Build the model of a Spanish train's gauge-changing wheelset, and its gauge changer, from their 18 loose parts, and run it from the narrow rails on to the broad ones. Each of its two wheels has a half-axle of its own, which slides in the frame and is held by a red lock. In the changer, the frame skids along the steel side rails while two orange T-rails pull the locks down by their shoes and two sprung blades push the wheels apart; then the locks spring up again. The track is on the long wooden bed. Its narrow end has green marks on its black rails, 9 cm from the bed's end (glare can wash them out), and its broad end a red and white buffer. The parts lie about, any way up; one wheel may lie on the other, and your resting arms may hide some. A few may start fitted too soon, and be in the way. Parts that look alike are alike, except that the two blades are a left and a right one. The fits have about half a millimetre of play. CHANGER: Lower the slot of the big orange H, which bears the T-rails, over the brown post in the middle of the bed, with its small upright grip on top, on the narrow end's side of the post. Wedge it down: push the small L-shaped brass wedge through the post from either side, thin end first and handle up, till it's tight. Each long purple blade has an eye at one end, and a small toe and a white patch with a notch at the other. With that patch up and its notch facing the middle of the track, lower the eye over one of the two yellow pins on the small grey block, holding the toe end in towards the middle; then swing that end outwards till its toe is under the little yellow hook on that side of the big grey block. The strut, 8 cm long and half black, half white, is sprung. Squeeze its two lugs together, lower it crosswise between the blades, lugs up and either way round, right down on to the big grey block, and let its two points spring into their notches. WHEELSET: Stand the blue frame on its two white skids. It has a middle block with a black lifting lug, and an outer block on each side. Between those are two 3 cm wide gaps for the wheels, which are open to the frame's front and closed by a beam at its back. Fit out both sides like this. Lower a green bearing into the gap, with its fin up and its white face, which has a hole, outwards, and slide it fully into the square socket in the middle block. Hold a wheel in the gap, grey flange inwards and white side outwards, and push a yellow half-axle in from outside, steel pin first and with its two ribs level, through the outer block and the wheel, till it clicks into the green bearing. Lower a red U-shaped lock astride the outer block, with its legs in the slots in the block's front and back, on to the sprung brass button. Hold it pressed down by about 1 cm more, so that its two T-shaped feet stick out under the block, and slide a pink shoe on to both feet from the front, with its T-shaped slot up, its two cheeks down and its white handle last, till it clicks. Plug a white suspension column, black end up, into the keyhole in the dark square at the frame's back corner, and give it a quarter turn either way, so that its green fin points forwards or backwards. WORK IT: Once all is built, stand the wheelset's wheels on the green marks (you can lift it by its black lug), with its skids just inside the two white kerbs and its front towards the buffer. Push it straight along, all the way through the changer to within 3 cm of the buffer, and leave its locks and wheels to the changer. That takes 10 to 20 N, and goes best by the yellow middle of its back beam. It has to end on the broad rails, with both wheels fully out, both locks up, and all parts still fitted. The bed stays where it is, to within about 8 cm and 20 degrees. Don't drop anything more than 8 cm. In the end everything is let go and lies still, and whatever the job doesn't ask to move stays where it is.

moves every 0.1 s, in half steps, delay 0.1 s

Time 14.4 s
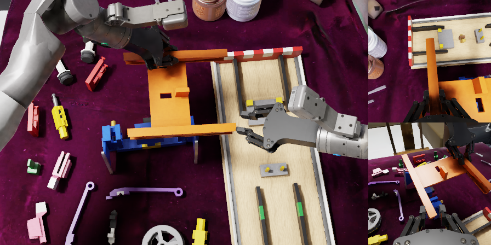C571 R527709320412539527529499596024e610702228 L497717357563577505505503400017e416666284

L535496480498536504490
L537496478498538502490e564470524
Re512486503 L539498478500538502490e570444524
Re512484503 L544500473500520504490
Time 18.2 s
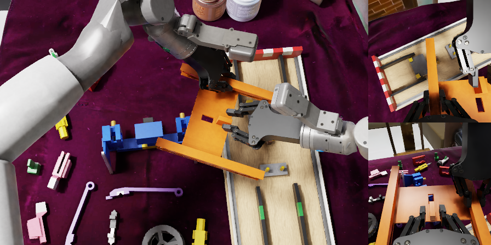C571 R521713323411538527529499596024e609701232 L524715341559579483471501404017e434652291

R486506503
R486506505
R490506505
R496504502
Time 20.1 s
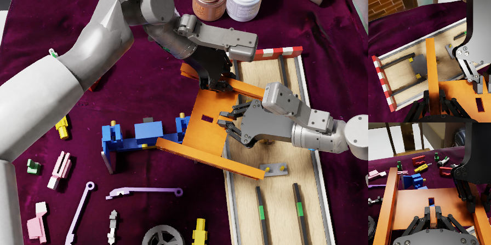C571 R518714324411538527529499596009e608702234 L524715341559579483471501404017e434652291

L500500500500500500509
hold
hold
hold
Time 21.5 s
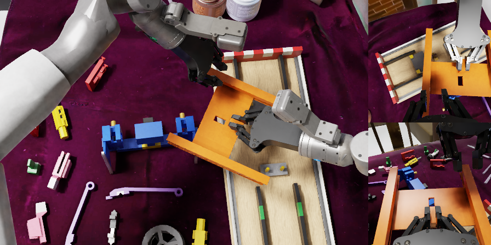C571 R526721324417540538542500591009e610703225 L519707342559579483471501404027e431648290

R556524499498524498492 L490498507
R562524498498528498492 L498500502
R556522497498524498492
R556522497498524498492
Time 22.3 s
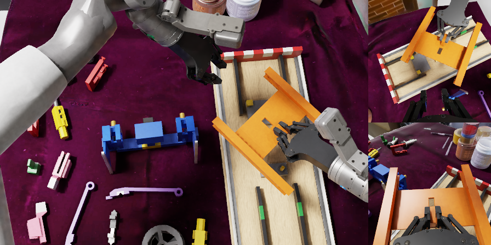C571 R550730325437543565572502569009e610702204 L519707343560579484472501404027e431645289

R556522499498524498492 L521552477498490504500
R552520499498524498492 L521554477498490504500
R558520500498526498492 L525560476498488504500
R554520499498524500492 L526560474498488504500
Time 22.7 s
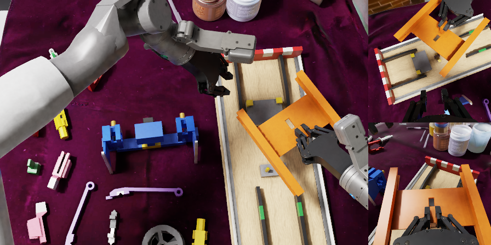C571 R562735325451545575584501554009e607703197 L524717340558581490481501402027e431646289

R556520501498526500492 L526562472498488506500
R560522500498528498492 L528564474498488506500
R556518501498524498492 L528558472498490504500
R556518499498524498492 L528558474498490504500
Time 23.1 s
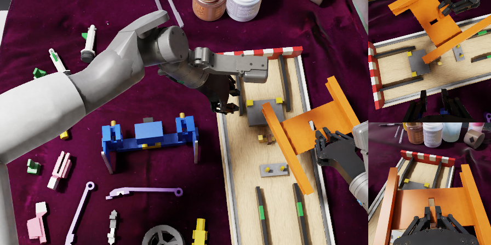C571 R574739325466547582593502538009e603705191 L529729336556583496491501400027e432652290

R564522500498528498492e465520484 L530562474498488504500e512548501
R558522500498526498492e465522488 L528558472498488504500e510550501
R550518501498522498492 L528554472498488502500
R544514501498520498492 L529550476498490502500
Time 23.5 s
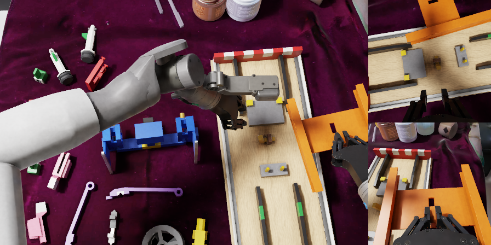C571 R586744325482549585598501520009e597708188 L533741333553585501500501400027e435660291

R538512502500516498492 L525546478498492502500
R530510502500512498492 L521538483498494502500
R518504503500508500492 L509520491
R508498501 L510516495500496502500
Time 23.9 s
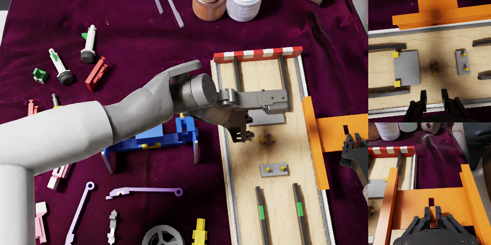C571 R592747325491550586600501510009e594710188 L538749329552585503505500400027e438665290

R502496502 L510518497
R502496502 L511520491500498500500
L508516496
L508514498498496500500
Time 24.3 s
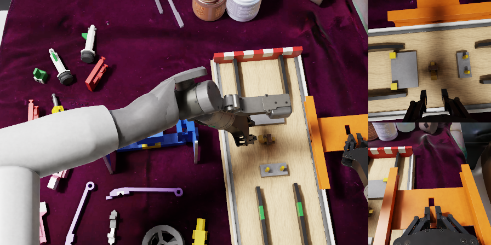C571 R593747325492550586600501509009e594710188 L539752328551586505508501400027e440667290

L508512498
L508512498
L508512498500498502500e506520496
L504508500e502518496
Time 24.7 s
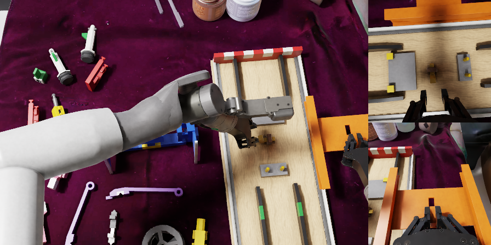C571 R593747325492550586600501509009e594710188 L541755328550586505509500400027e441669290

L504504498
hold
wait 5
L506514500
L508528500498500498500
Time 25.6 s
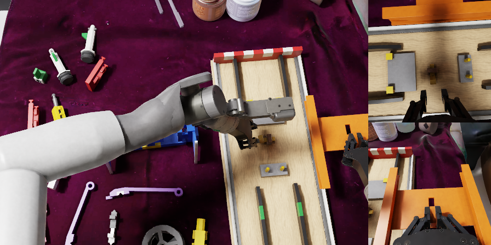C571 R593746325492550586600501509009e594710188 L541756328550586505510501400027e442672290

L508528498
L504524500
L508520500
L508518500
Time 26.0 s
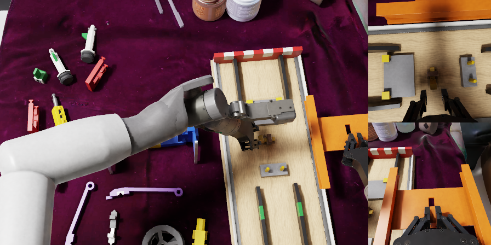C571 R593746325492550586600501509009e594710188 L543761328551586505510500401027e444674289

L506514500
L506514500
L506514500
L506514500
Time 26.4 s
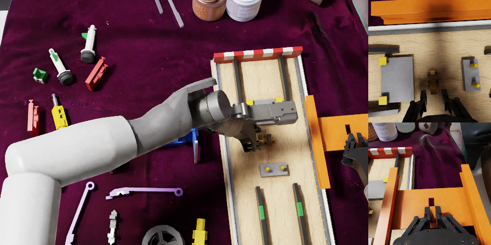C571 R593746325492550586600501509009e594710188 L545763328551586505510499401027e446676289

L504508500
L500504500e502512496
Le498510496
hold
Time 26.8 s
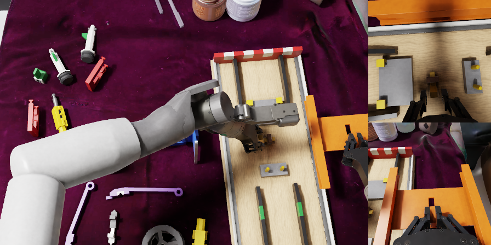C571 R593746325492550586600501509009e594710188 L545765328551586505509500400027e448677288

hold
hold
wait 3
L500500500500500500473
L500500500500500500473
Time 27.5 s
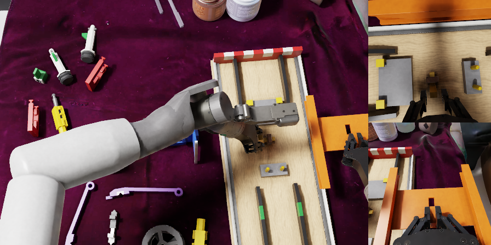C571 R593746325492550586600501509009e594710188 L545765328551586505510500400022e447678288

L500500500500500500484
L500500500500500500490
L500500500500500500490
L500500500500500500490
L498500502
L496502502500502502490
L490502501
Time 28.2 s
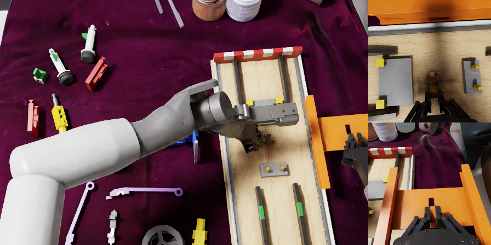C571 R593746325492550586600501509009e594710188 L545765328551586504510499400012e447678288

L486502501
L484502499
L484500499
L484502501
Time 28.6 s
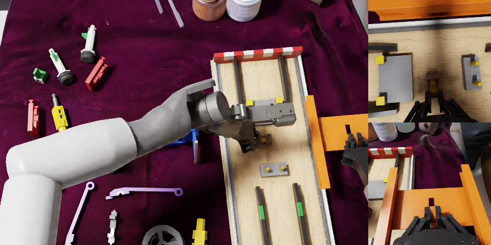C571 R593746325492550586600501509009e594710188 L543765328551586504509499400012e446677288

L486502501
L486502499
L488502499
L492502500
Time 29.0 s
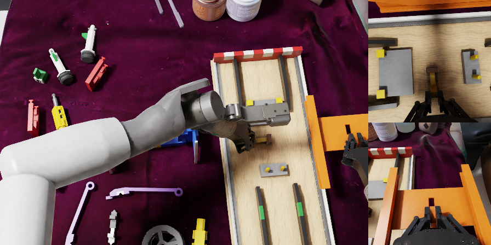C571 R593746325492550586600501509009e594710188 L541765328551586504509499400012e443677288

L496502500
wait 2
L492480500
L486458501
L478438507
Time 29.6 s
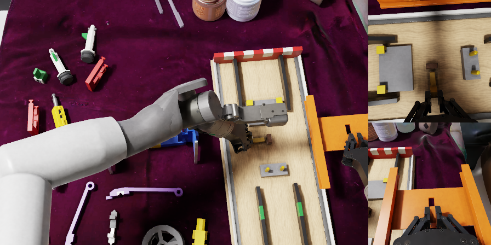C571 R593746325492550586600501509009e594710188 L539763328549587504509499400012e441675289

L473432512
L473440512
R472504500 L471442512
R446508499 L467438512
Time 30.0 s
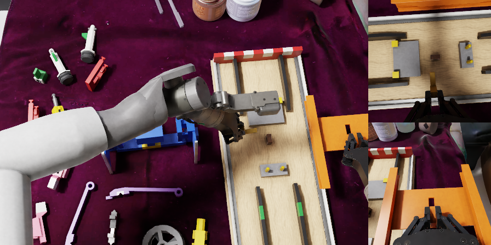C571 R593746325493550587600500508009e593711188 L532752330549587504509500400012e434669289

R436510498 L469442514e464480496
R434510496 L475450512e472486496
R428512496 L479454509
R430512496 L479458509
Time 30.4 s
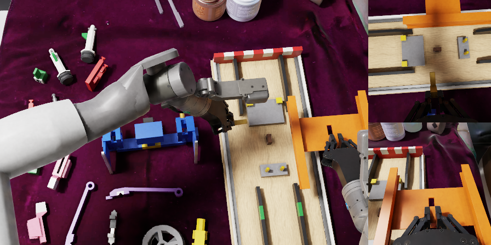C571 R583747325493549587600500508009e590713188 L526743332550587504509499400012e428665289

R432510498 L490474507
R428512498 L500490502
R428512498 L504496498
R434512496 L504496498
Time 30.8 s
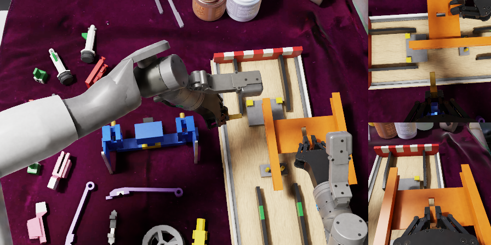C571 R567750325493550587600500508009e583716188 L523738333550587504509500400012e425662288

R440512498 L504496500
R446514497e466512500 L504496500
R456512499e470510500 L504496500
R472510498 L504496500
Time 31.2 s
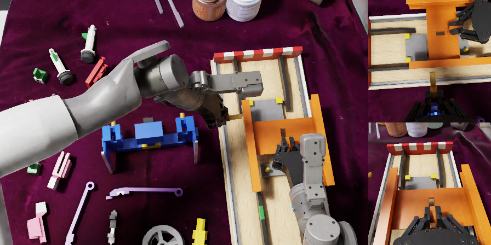C571 R557752324492549587600500509009e578718188 L523738333550587504509499400012e425662288

R482514499 L504496500
R490520499 L504496500
R490522499 L504496500
R492518499
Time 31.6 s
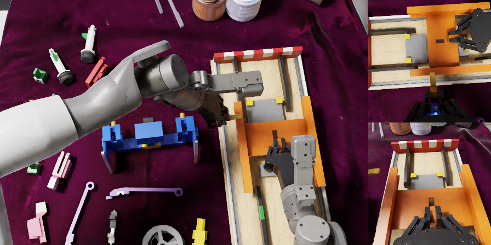C571 R554755324492549587600501509009e576718189 L523738333550587504509500400012e425662288

R492516499
R492516499
R492516499
R492514499
